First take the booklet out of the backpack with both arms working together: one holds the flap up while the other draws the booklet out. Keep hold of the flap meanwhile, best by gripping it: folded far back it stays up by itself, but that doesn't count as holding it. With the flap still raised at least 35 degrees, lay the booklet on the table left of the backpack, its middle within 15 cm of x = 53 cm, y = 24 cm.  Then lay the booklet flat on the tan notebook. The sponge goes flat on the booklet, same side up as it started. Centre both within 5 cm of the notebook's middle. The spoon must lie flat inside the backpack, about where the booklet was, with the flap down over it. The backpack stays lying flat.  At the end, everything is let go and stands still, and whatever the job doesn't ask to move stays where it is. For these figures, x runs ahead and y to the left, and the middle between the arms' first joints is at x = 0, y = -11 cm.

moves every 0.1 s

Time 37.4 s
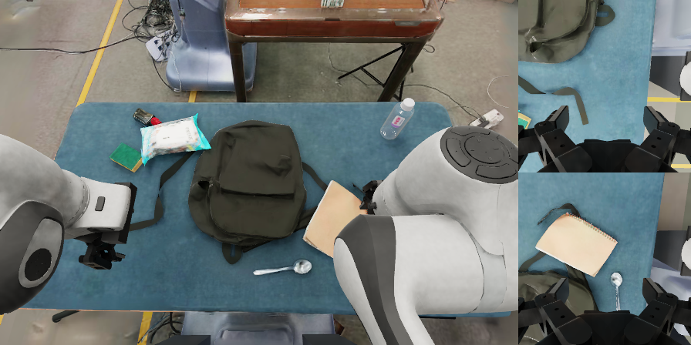C566 R554643283503600500504500400085e556556165 L431641280502600499500499400085e430557162

R493510501505495503500
R486520503511490506500
R480530502515485509492
R476536497517483511492
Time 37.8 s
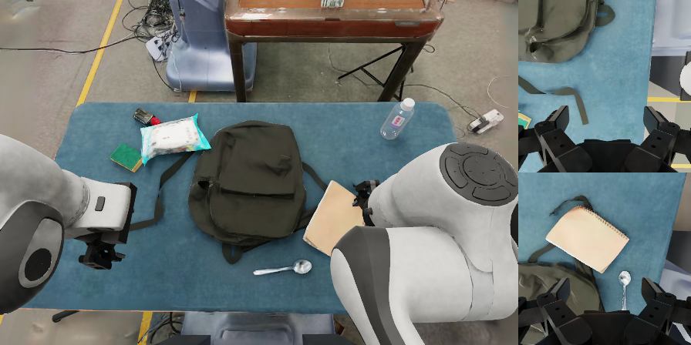C566 R552646286499600507511507401083e557557164 L431641280502600499500499400085e430557162

R474538495518482512490
R473537494518482512500
R473536494519481512492
R472535496517481512500
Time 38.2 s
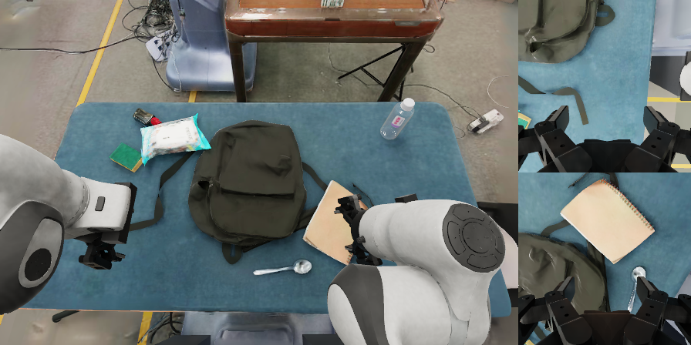C566 R545658287485596525528529408070e562560160 L431641280502600499500499400085e430557162

R479525494513486509500
R481525496514487508495e394508495
R484527499516486507495e361515501
R485534503520484507493e347522511
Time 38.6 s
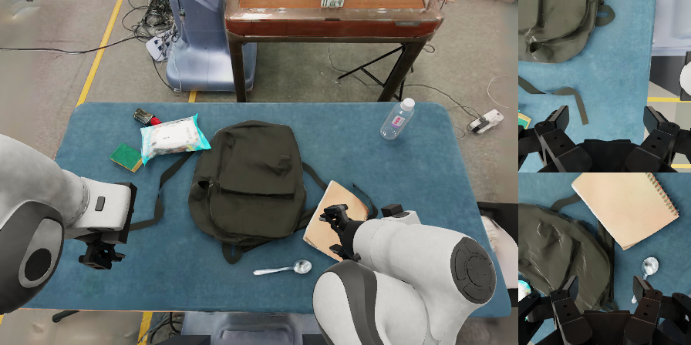C566 R538662286472590532534541415064e553560159 L431641280502600499500499400085e430557162

R482543502522481508500e373514528
R477549503525478510493e427493547
R473551505528476512495e461482561
R471553505529475513492e489471579
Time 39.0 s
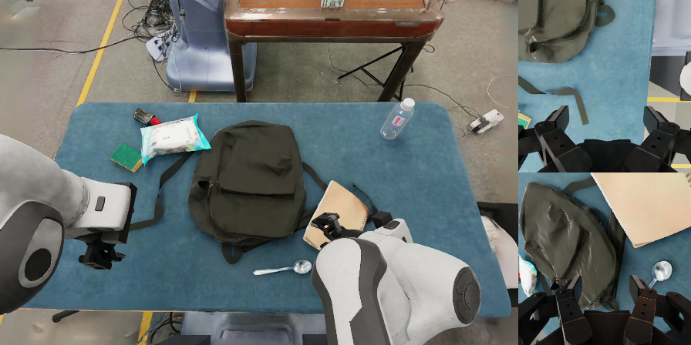C566 R534669287462584539540553425056e533561163 L431641280502600499500499400085e430557162

R469555505528475513500e508464597
R469555505527476513494e523462614
R469555506526477513500e538465629
R472554509522481511500e549472634
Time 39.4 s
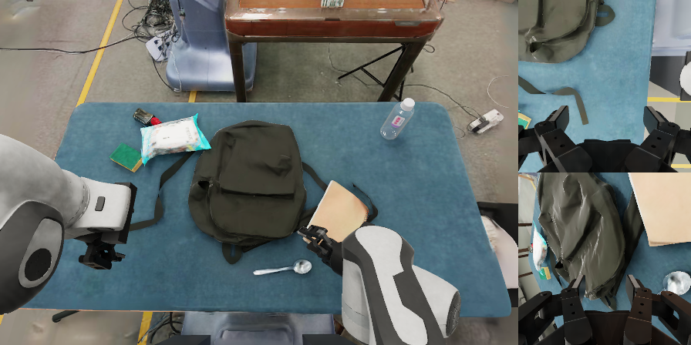C566 R528679286446571546547570446048e533555179 L431641280502600499500499400085e430557162

R474550512518485509500e557481631
R478544514514489507500e559490619
R482537514508493505500
R486529513504496504500
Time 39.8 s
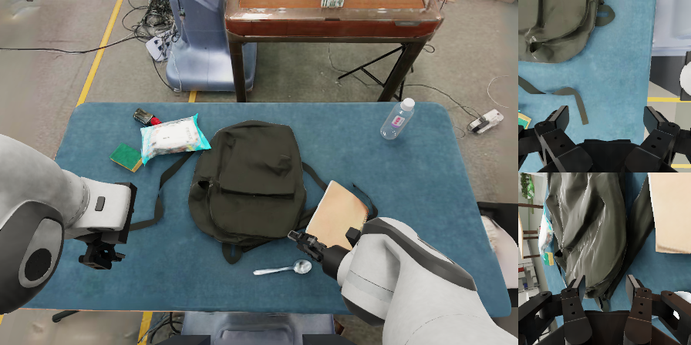C566 R522692287436560548548580464048e546550209 L431641280502600499500499400085e430557162

R490521511502498503500
R494517509
R496515507
R498514506
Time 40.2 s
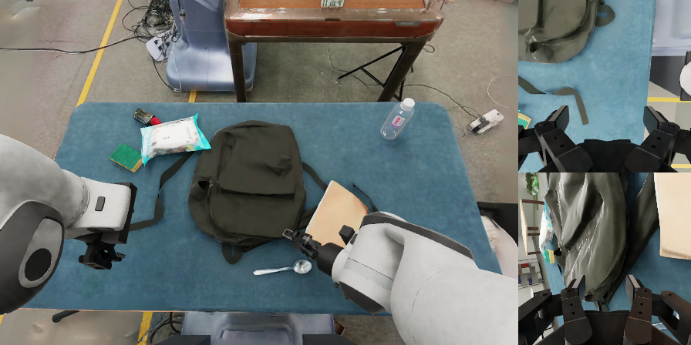C566 R519696289433557548546582466048e553551220 L431641280502600499500499400085e430557162

R499514505
R500514505
R501512504
R502510503
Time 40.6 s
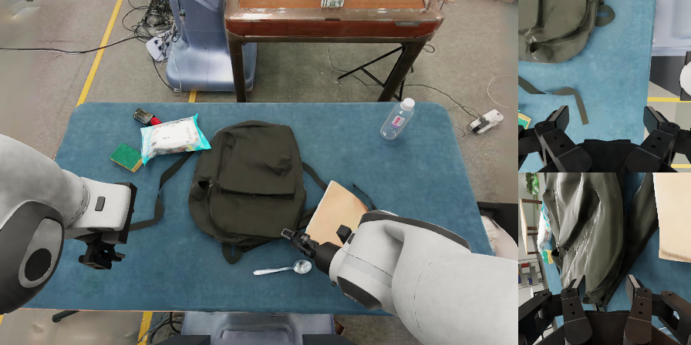C566 R518698290433557548546582466048e556552224 L431641280502600499500499400085e430557162

R502507503
R502506502
R503505502
R503505502
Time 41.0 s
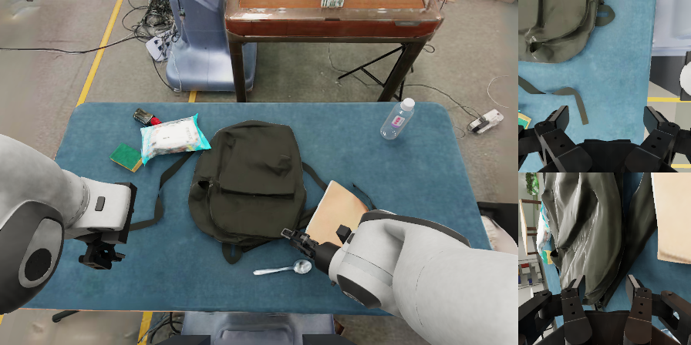C566 R518699290433557548546582466048e557553225 L431641280502600499500499400085e430557162

R502504501
R501503501
hold
hold
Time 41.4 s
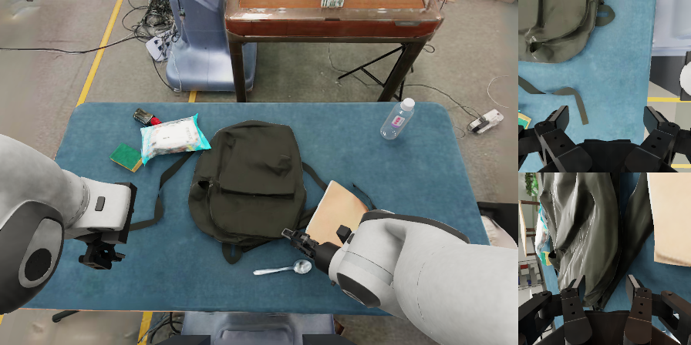C566 R519700291434558548546582466048e558553227 L431641280502600499500499400085e430557162

hold
hold
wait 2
R493500505
R485502511
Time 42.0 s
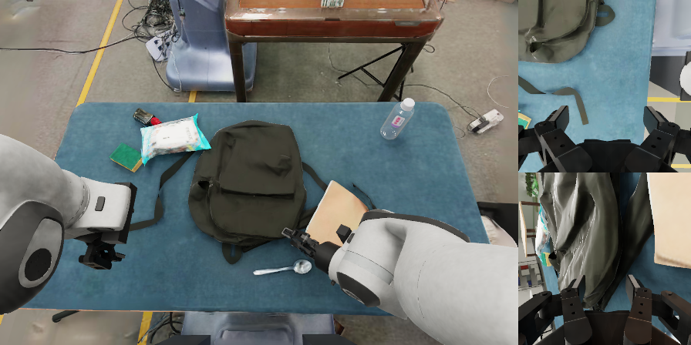C566 R519700292434557549546582466048e558554228 L431641280502600499500499400085e430557162

R477503515
R470505517
R474497512499499507500
R482489507499500513500
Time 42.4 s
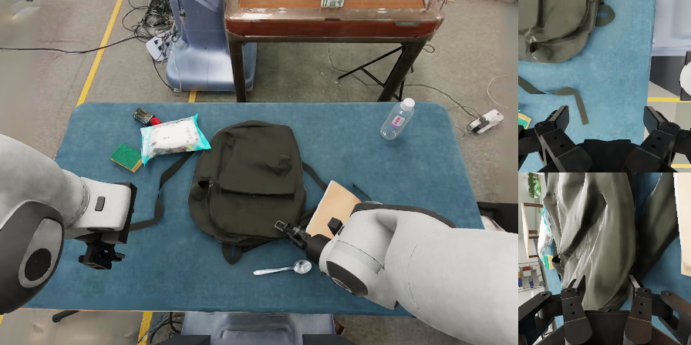C566 R514700296434557550545582466048e559555231 L431641280502600499500499400085e430557162

R491485504497502519500
R497482502496503522500
R501484501493504524494
R503486499491504525494
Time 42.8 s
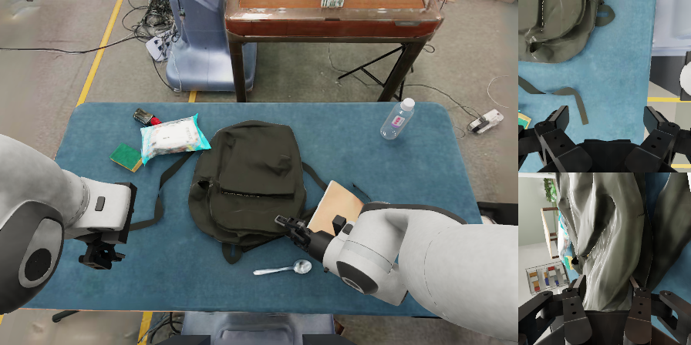C566 R513696299427546551530588463046e563556233 L431641280502600499500499400085e430557162

R502488498490505526493
R500489499489505526500
R499491500488506526494
R498491501487507525500
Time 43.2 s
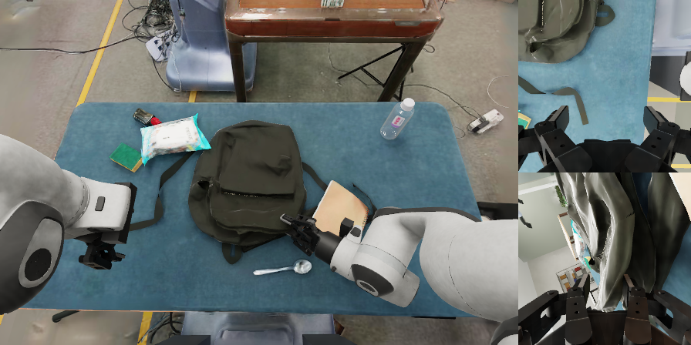C566 R515694300422532553504588453037e571559236 L431641280502600499500499400085e430557162

R497491503486507524493
R497491504485507524500
R496495504482506519493 L503504503502507504500
R495498503480504515500 L506507506504514507500
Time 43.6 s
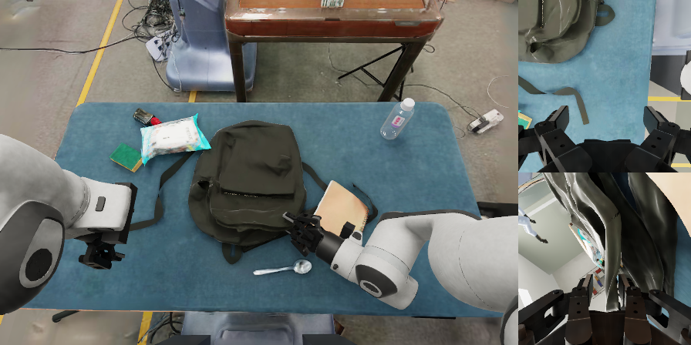C566 R516693301422525557483579441029e575562239 L431641281500600500498500400085e430557162

R494498502485501510469 L509511508506521510500
R494497500490499506473 L512514508507524512500
R494497498494498503475 L513517507507525513500
R493497497496497502485 L513517507507526513500
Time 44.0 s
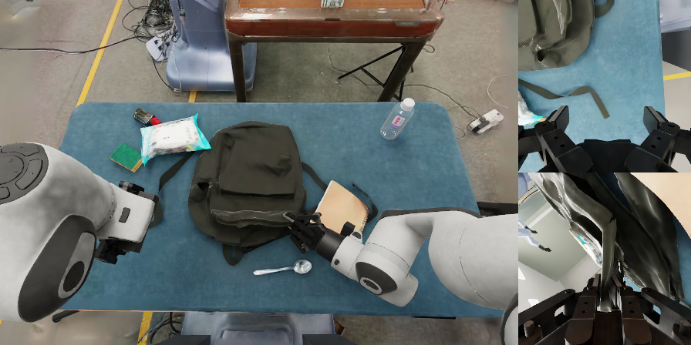C566 R516693303422526557476572435012e576562240 L434643284490599507476505403085e430557162

R494499500489497502488 L512516506507526512500
R496501506481497502488 L511516506507526512500
R496496509475496502488 L511515506507526512500
R497493512472496501490 L511515505508526512500
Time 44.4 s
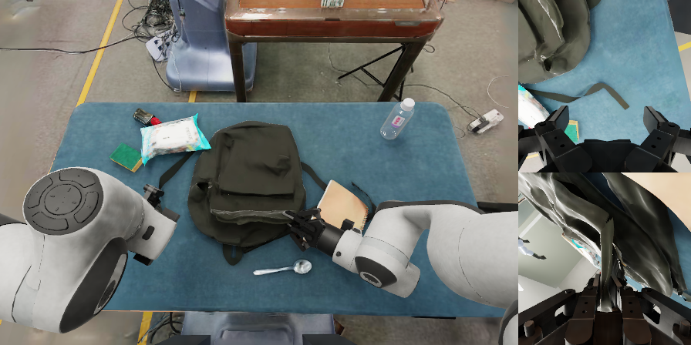C566 R516693304420531551475560424012e574561238 L437647288481596518452507412085e430557162

R498490513471497500490 L511515505508526512500
R498488514471498500490 L511514504508526513500
R499486514471499501490 L511514504507526513500
R499487514470499501490 L512514504507526513500
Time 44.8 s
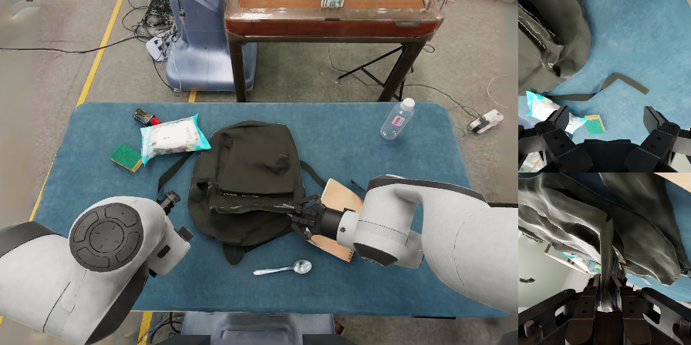C566 R516690309418542539475536410012e569558234 L440651291474592531431505427085e430557161

R499488515471499501490 L512514504507526512500
R499489516471499502490 L513514504507526512500
R499489516471499502490 L512514504507526512500
R499489517471499502490 L512514505507526512500
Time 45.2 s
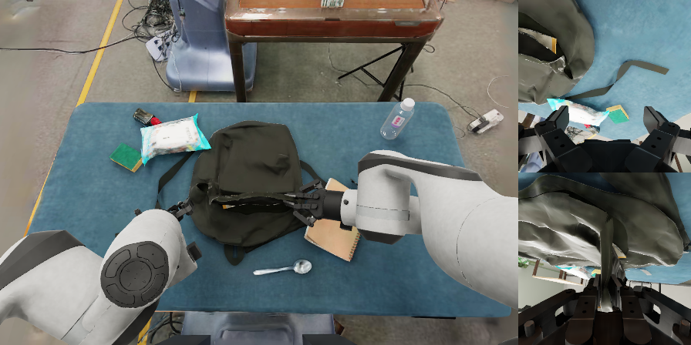C566 R517687314417549528475512404012e567557234 L444653293473586543417501445085e431557161

R498491517470499502490 L510514505507526513500
R498493518470500502490 L508515506506525513500
R499495519470500503490 L508516507506525513500e520496511
R499496519470500504490 L509517507506524513500e527495516
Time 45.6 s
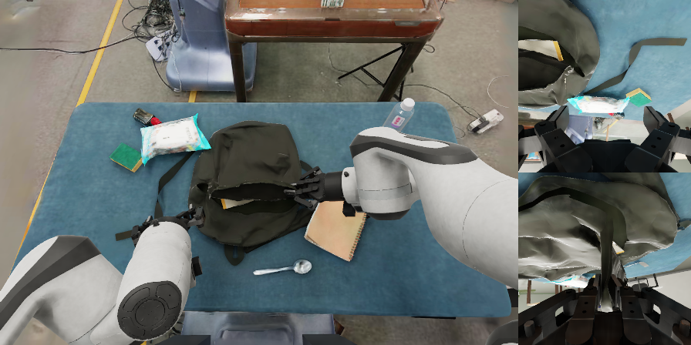C566 R518683320417554513475485404012e568558236 L448656296475579556406493468085e435557162

R499486519471499503490 L513520508505522511500
R498474519473499502490 L518522508504519509500
R497477512480498501490e497504508 L514519505502512505500
R496469511483498500490 L517518507501508503500
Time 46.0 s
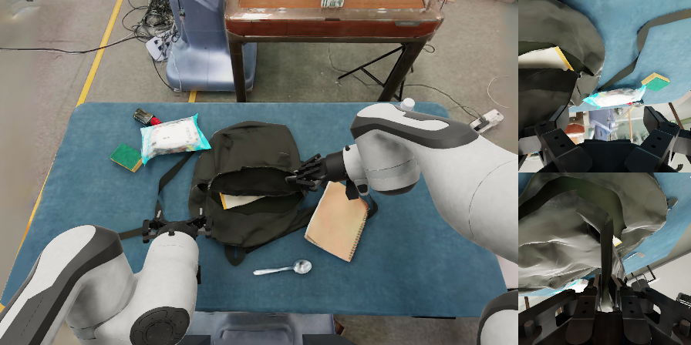C566 R519678328416555500474461412012e570561241 L452661298480572566402483489085e448557168

R495465509483497499490 L521516510501507503500
R495462508483496499490 L523515511501506502500
R494458512483496498490 L528518513501505501493e550510530
R494456515482495498490 L531520514501504501493
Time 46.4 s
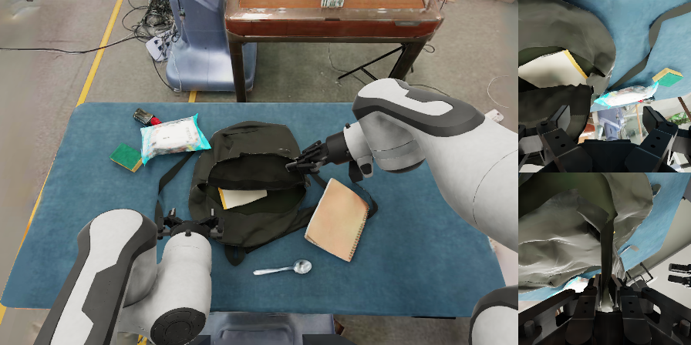C566 R518667333418556491474450417012e569561241 L458666300482571568402479496081e462559174

R494460514483496498490 L531519514501502500495
R495473508487496499490 L534520515
R496487502490497501490 L534519515e542522516
R497497496492497501490 L532518513
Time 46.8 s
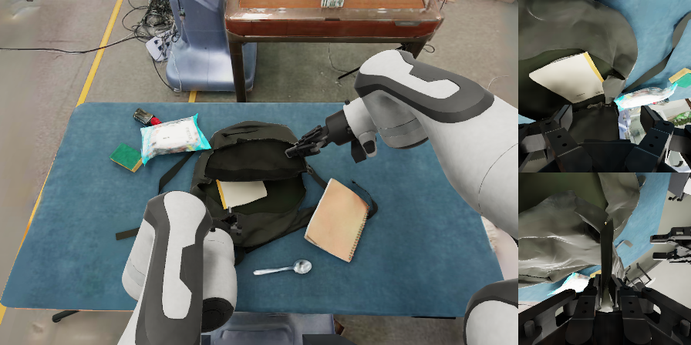C566 R518659337419557486474444422012e569562243 L469673304483571568402479498078e474563181

R497501494494498502490 L522512510
R497500493495497501490 L519510509501499499492
R497498493496497501490 L516509508501499499492
R497497495497498501490 L515510508501498499495
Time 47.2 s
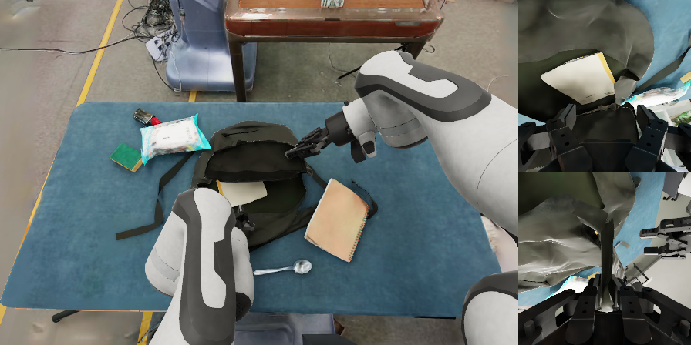C566 R517660336419556483476441423012e570563244 L475676305484571569402479499070e478566184

R498497497 L513509507
R498498497 L511508507
R498499497 L509506507
R499500498 L507506507
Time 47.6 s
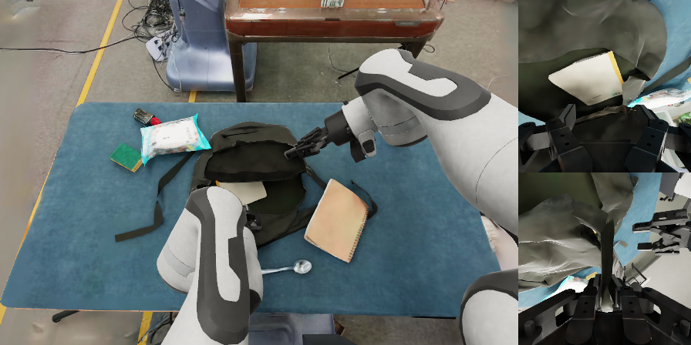C566 R517659336419555481477440424012e569563244 L479679306484571569402479500070e480567186

L507506506e507505504
L507506506
L505505505
L503503505
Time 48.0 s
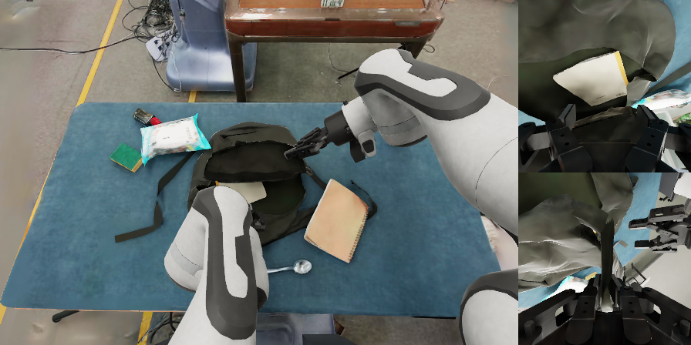C566 R517659336419555481477440424012e569563244 L481680307485571568402480499070e481567187

L500501504
L499501504
L499501503
L499501503
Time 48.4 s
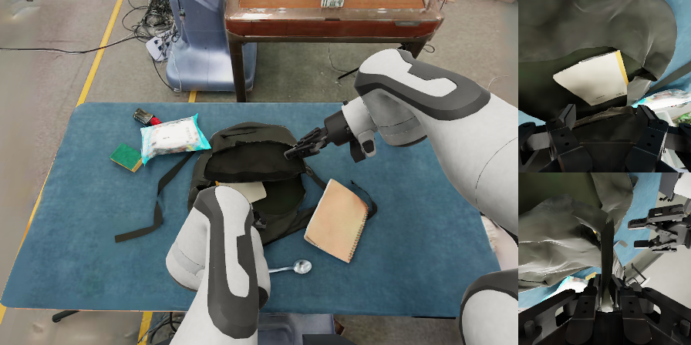C566 R517659336419555481477440424012e569563244 L481680308484571569402479499070e482568187

L499501502
hold
hold
hold
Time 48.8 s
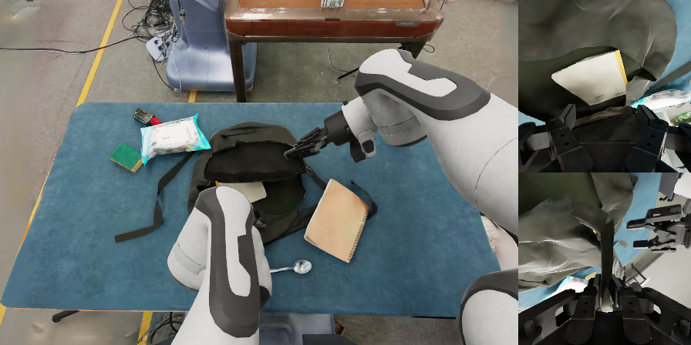C566 R517659336419555481477440424012e569563244 L481680308483570569402479497070e482568188

hold
hold
L509508508502497501492
L518517516503494503492
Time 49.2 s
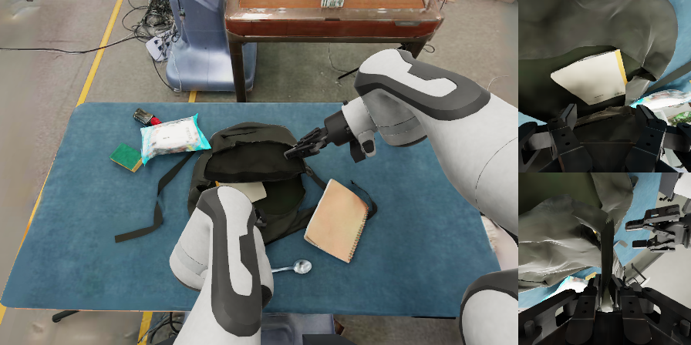C566 R517659336419555481477439424012e569563244 L482681309481569569402479495065e483568189

L522520518503493503494
L527523521503492503492
L528523524503491502492
L525519522503492501494
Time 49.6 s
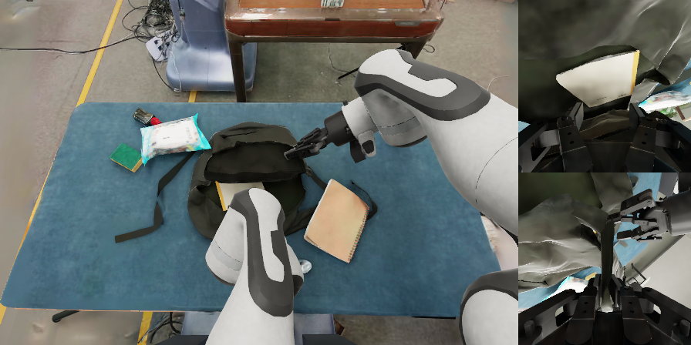C566 R517659336418555481477439424012e569563244 L489689314472565570404475485054e487572195

L526519524503492502492
L526519527504491503492
L524518526504493504494
L524521527504494505495
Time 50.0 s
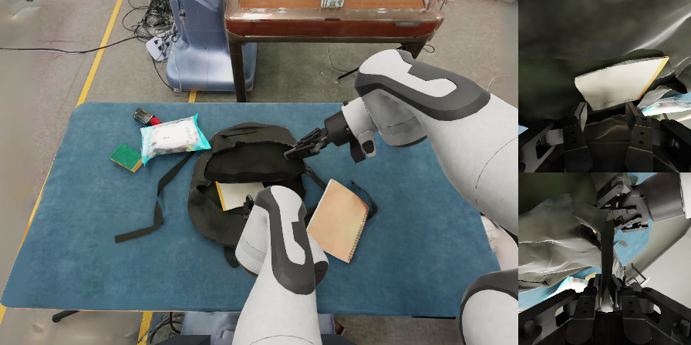C566 R517659336418555481477439424012e569563244 L496696320464563569407476473045e492577203

L522524528504494505495
L514524524503496505500
L507523520502499504500
L501517516501501504500
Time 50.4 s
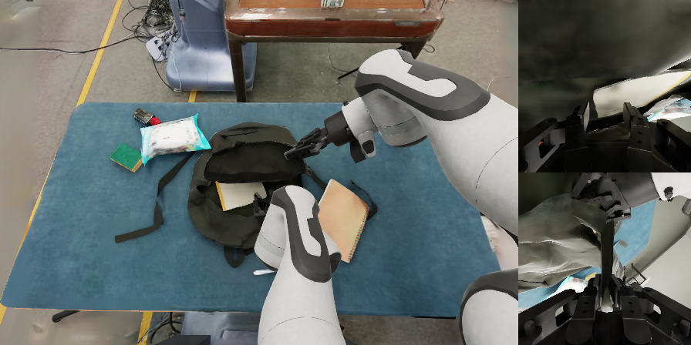C566 R517659336418555481477439424012e569563244 L500704324458560568409474467041e498585207

L499512512500501503500
L499506509
L499502507e506509498
L493499502496503498500e497496503
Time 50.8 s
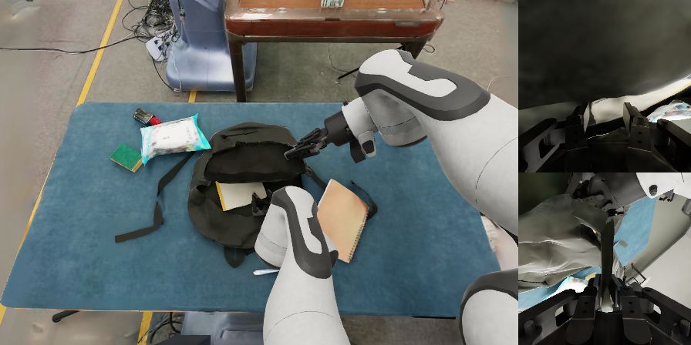C566 R517659336418555481477439424012e569563244 L498708325456559568410472466041e500589209

L488498498491504496500
L488498498491504497500
L483498494485505496500
L480498491482505496500
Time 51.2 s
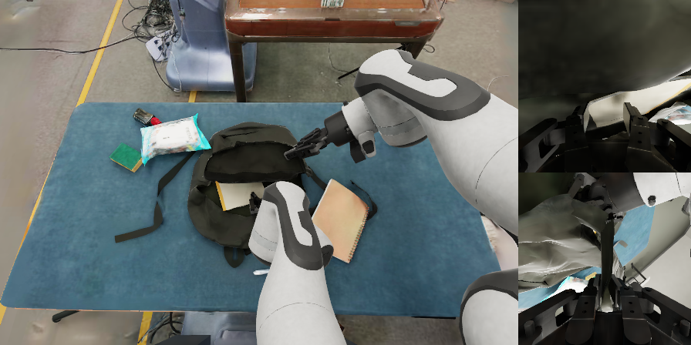C566 R517659336418555481477439424012e569563244 L497708326459564565409473470041e498586211

L479498488480505495500
L482498488484503496500
L483499486485503496500
L486499485486503496500
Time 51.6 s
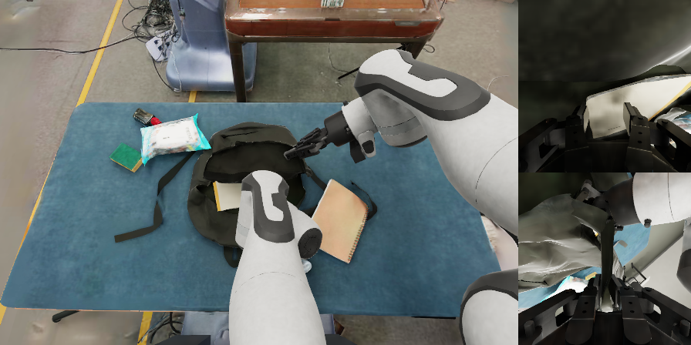C566 R517659336418555481477439424012e569563244 L493708325462573557408472474041e491579218

L488499486486504496500
L487499486486504497500
L486499486486504497500
L486499486488504498500
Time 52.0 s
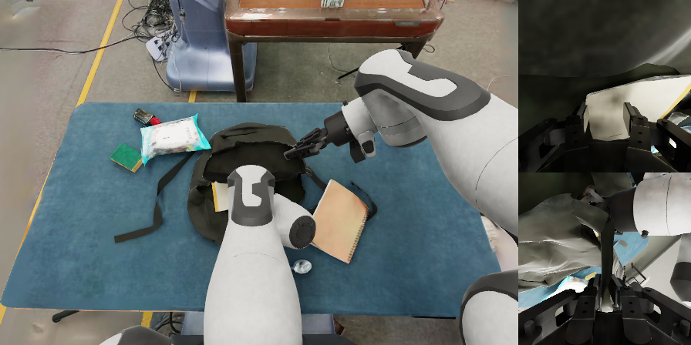C566 R517659335418555481477439424012e569563244 L491708324466580550406473479041e485575223

L487499487491503498500
L489499488493503499500
L490498489495502500500
L490498491496502500500
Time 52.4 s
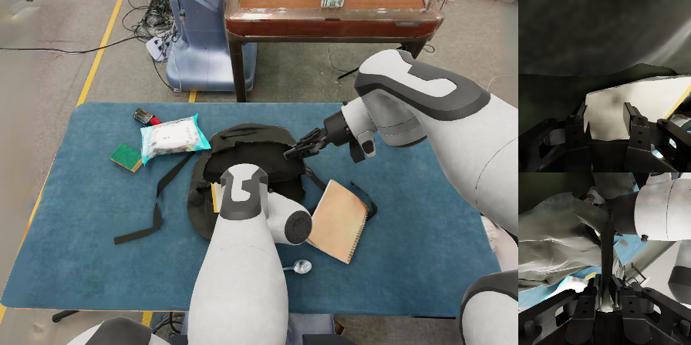C566 R516659335418555481477439424012e569563244 L491708323467582547406473481041e482573225

L490498492496502500500
L491498493497502500500
L491498494497502500500
R502501500 L492499496
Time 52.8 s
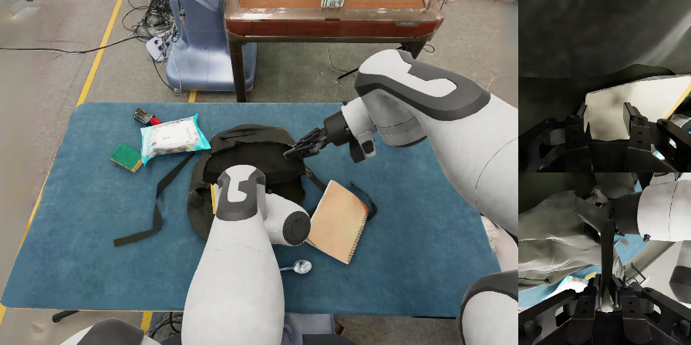C566 R516659335418555481477439424012e569563244 L490708322468583546405473482041e481572225

R502501500 L492499498
R502501500 L493499499
R502501500 L493499499
R502500501 L493500500
